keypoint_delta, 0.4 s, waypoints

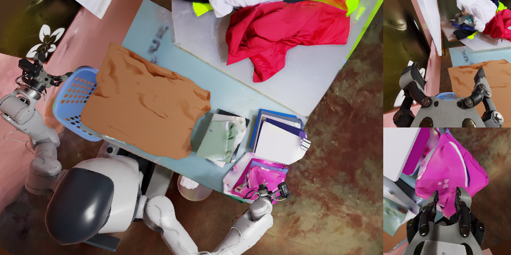R 399 1231 -452, 36 92 15, 39 0 -92, 40. L -516 1039 153, 57 27 77, 80 1 -60, 121. Camera 1419, 2 99 -11, 100 -2 0

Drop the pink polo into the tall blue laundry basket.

R501535501498501502500501493
